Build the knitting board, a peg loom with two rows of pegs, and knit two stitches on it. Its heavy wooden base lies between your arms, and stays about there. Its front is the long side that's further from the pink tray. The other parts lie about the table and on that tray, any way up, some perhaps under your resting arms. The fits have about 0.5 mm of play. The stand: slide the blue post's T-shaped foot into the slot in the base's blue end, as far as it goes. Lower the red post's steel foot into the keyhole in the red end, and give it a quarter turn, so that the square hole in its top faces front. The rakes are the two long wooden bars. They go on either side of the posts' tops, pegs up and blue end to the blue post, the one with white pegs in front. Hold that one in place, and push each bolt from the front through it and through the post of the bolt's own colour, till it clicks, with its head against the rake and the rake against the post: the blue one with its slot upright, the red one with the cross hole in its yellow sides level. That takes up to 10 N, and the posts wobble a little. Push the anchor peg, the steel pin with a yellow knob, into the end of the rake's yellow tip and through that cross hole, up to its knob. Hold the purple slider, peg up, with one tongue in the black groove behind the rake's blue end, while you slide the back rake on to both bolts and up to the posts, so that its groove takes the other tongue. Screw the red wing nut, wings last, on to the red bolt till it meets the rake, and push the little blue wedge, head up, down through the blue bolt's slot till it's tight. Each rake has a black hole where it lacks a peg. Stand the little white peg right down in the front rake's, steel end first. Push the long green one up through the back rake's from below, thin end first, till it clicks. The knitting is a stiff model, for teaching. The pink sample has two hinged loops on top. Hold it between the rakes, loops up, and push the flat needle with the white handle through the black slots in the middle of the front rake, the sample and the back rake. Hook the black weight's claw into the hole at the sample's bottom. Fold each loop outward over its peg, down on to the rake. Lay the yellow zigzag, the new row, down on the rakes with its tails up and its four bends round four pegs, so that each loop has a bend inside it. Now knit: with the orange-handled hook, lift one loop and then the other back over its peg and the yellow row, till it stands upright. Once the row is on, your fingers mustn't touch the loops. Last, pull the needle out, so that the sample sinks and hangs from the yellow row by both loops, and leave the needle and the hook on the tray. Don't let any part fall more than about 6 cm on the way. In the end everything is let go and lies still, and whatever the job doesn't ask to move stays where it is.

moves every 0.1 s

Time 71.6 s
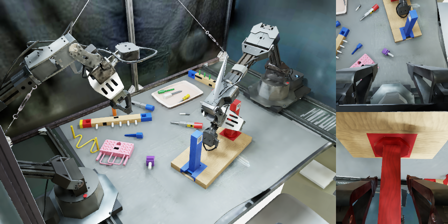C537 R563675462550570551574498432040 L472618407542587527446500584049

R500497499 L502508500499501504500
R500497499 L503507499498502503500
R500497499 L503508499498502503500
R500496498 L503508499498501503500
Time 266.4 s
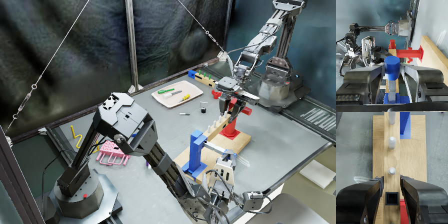C537 R550657440471589466576500435020 L547654400545498589499400498024

R502500502 L498500501
R502499502 L498500501
R502499502 L498501500
R502500502 L498501500
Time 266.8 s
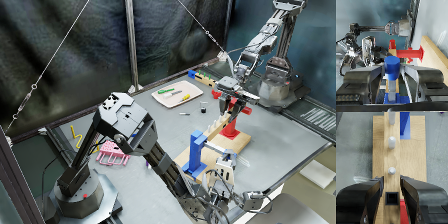C537 R550657440470589466576500435020 L547654401545498589499400498024

R501499501 L497501501
R502500501 L498501500
L498501500
L498501500
L498501500
L498501500
hold
L498501500
L498501500
L495501502
L493501503
L493500503
L491501506
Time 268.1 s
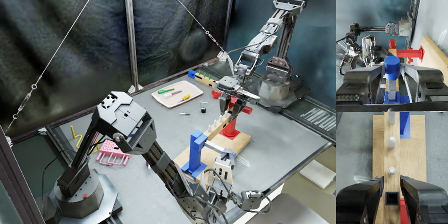C537 R550656440470589466576500434020 L546653401546497589498400498024

L491501506
L491502507
L494502505
L496503504
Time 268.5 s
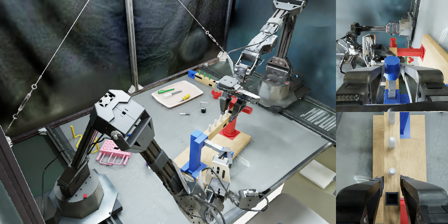C537 R551656440470589466575500434020 L545653402546497589498400498024

L496503504
L496503504
L496503504499497500490
L496503503
L496503503
L496503503
L496503503
L496503504
L496503503
L497503503
L497503503
L498503502
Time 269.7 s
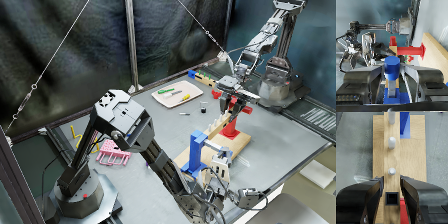C537 R551656440470589466575500434020 L544653402545497589498400498024

L498503501
L499503501
L499503501
L499503501
L499503501
L499503501
L499503501
L500503500
L500503500
L500502500
L500503500
L493503510500497501490
L488504518500494501490
R499500500 L484504524500493501490
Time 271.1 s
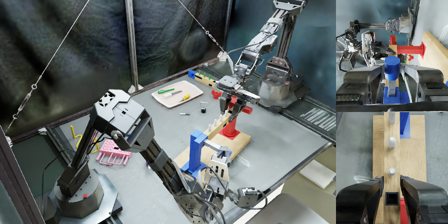C537 R551656440470589466575500434020 L544653403544497590498400498024

L485504523500493501490
L484504524500493502490
L482503527500492502490
L483504527500492502490
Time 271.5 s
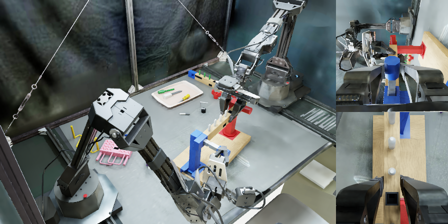C537 R550656441470589466575500434020 L543653403545497589498400498024

L484504526500492502490
L485504524500492502490
L486504524500492502490
L487504524500492502490
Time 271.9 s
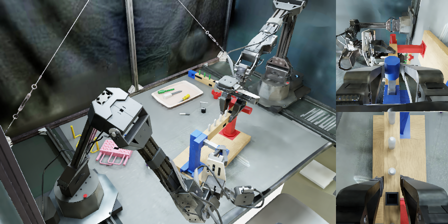C537 R550656441470589466575500434020 L542653404545497589498400498024

L487504523500492502490
L487503523500492502490
L487504522500492502490
L490504518500494502490
L492503515500495501490
L494503512500496501490
L495503510500497501490
L497502508500498501490
L498502505500499501490
L500502503
L500502503
L500502504
L499503504
L499502503
L499503503
L499503504
L499502503
L499503503
L499502503
L499503503
L499502503
L499502504
L499502503
L492503513500497501490
L486504521500494502490
R500501500 L483504526500493502490
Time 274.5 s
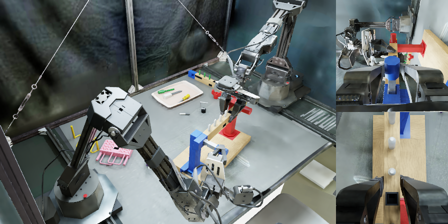C537 R550656440470589466575500434020 L541653405545498589498400498024

L483504526500492502490
L483504526500492502490
L481504527500493501490
L483504525500493501490
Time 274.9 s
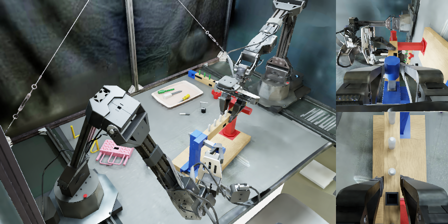C537 R550656440470589466575500434020 L539653406544497590498400498024

L485503524500492501490
L487504523500492502490
L488504522500493502490
L488503522500493501490
L488504522500493502490
L488504522500493502490
L489503521500493501490
L491504517500495501490
L493503514500496501490
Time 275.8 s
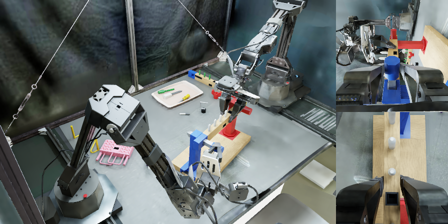C537 R550656440470589466575500434020 L539653407544498590498400498024

L495503511500497501490
L496503509
L498503507500499501490
L500502504
L502502502499500501490
L501502502
L501502503
L500503503
L501503502
L501503503
L501502502
L501503502
L501503503
L501503503
L501503502
L501502502
L501502503
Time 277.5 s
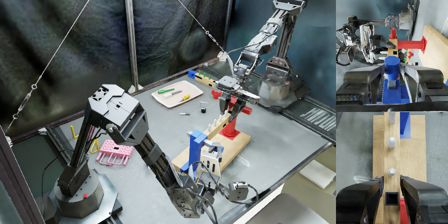C537 R550656440470589466575500434020 L539653407544498590498400499024

L501502502
L493503512500497501490
L487504520500495501490
L483504525501493501490
L484503524500493501490
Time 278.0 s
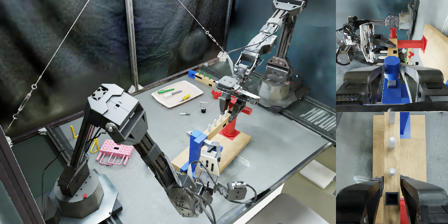C537 R550656440470589466575500434020 L538653408544498590499400498024

L482503525500493501490
L481503526500493500490
L481503526500492500490
L484503524500492501490
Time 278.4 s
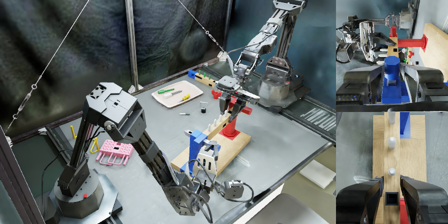C537 R550656440470589466575500434020 L536653409545498589498400498024

L486503522500492501490
L486503522500492501490
L487503521500493501490
L487503521500493501490
L487503521500493501490
L487503521500493500490
L490503517500494501490
L492503514500495500490
L494502511499496500490
L495502509499498500490
L497502507
L499502504500499500490
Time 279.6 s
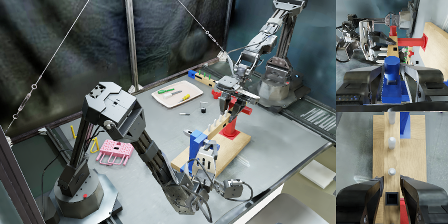C537 R550656440470589466575500434020 L536653409545498590498400498024

L500502502500500500490
L500502503
L500501503
L500502503
L500502503
L499502503
L500501503
L499502503
L499502503
L500502503
L500502503
L499502503
L500501502
L499502503
L492502513500497500490
L486503520500494501490
L481503525500492501490
L482503525500492501490
L481503525500492501490
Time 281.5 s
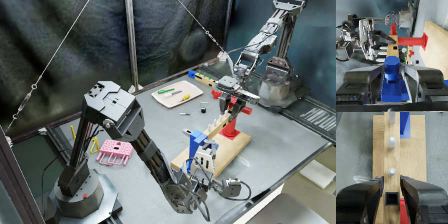C537 R550656440470589466575500434020 L535653410545498589499400498024

L479503527500492501490
L481503526500492501490
L483503523500492501490
L484503522500492501490
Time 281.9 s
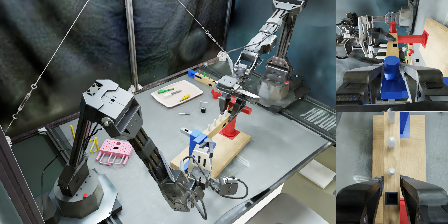C537 R550656440470589466575500434020 L533653411545498589499400498024

L485503522500492501490
L485504522500493501490
L485504522500493501490
L486503521500492501490
L486503521500492501490
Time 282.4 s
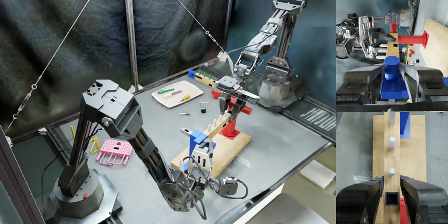C537 R550656440470589466575500434020 L533653411545498589498400498024

L488504518500493501490
L491502514500495500490
L492503513500495501490
L494503510500496501490
L495502508500497500490
L497502506500498500490
L499502504499499500490
L499502504
L498502505
L498502505
L498502504
L498502505
L498502505
L498502505
L498502505
L498503504
L498502505
L498502504
L498502505
L498502505
L498503505
L498502504
L498502505
L498502504
L498502505
L498502505
L500502502
L502502500500500500490
L503501499
L502501500500500500518
L502501500500501500518
L503501499500501500514
L506501491501504500500
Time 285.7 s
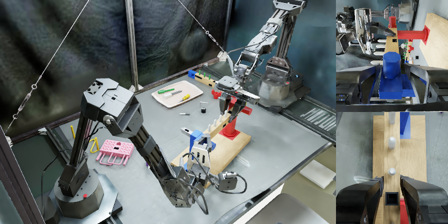C537 R550656440470589466575500434020 L532653415541499591498400500040

L507500486501505500500
L507500486501505500500
L507501486501505501500
L508500486501505501500
L508500486501505500500
L508500486502505501500
L508499486502505500500
L508499486502505500500
L509500486501505500500
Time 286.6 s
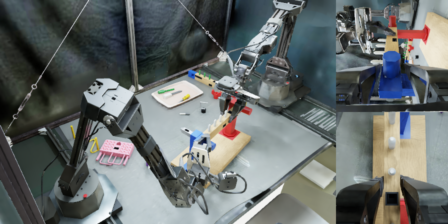C537 R550656440470589466575500434020 L532654415541499591498400500040

L508500486501506501500
L508500486501505501500
L508499486501505500500
L508499486502505500500
L509499486502505500500
L508500486502505501500
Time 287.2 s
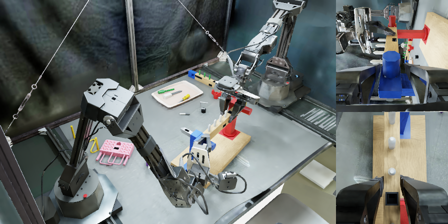C537 R550656440470589466575500434020 L532654415541499591498400500040

L508500486501506500500
L508500486501506500500
R500501500 L509499486501505500500
R500501500500500500517 L508499486502505501500
R500500500500500500517 L508500486501505501500
R500500500500500500514 L508499486501505500500
R502499498 L508499486501505501500
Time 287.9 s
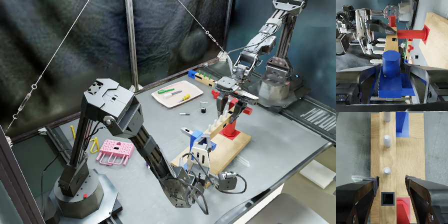C537 R550657441470590467575501434036 L532654415540499591498400500040

R503498497 L508499486501505501500
R503498497 L509499486502506500500
R503498497 L509499486502506500500
R502497496 L508499486501506500500
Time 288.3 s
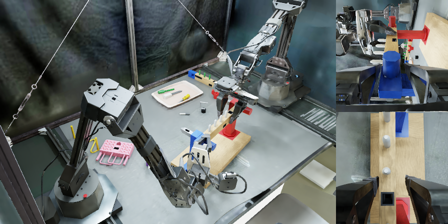C537 R550657441470590467575501434036 L532654415541499591498400500040

R503498497 L508499486501505500500
R502498497 L508499486501505500500
R502497497 L508499486501505500500
R502498497 L508499486501505500500
R501498498 L508498486502505500500
R502498498 L508499486502505500500
R502498498 L508499486501505500500
R502498497 L509499486501506500500
R501497497 L508500486501505500500
R501498498 L508499486501505500500
R502498498 L508499486501505500500
R502498498 L508499486502505500500
R502497497 L508499486502505500500
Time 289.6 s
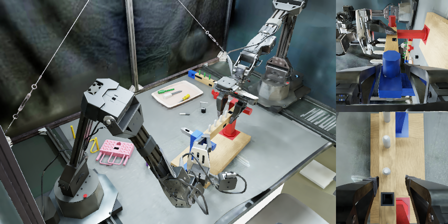C537 R550657441470590467575501434036 L532654415540499591498400500040

R505489501 L505499471501507500500
R508480505 L502500456501509500500
R508478506 L503499455501509500500
R506471509 L497494455501507500500
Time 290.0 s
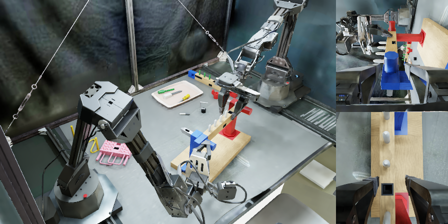C537 R551654444471590468575501434036 L531654407543499590498400500040

R504467513499500501500 L490489457501505500500
R502467513 L491486458501505499500
R489474518502501501505 L489482470499501500500
R478482524504501501505 L487477484497496500500
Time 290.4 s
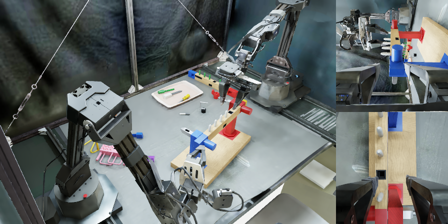C537 R551647450471591471575503434039 L525650399540501591499400501040

R473487528505502501500 L486475490496493499500
R472493530505502500500 L488478495495492498500
R474498529505502499500 L490482499494493499500
R474502529505502499500 L491483502493493499500
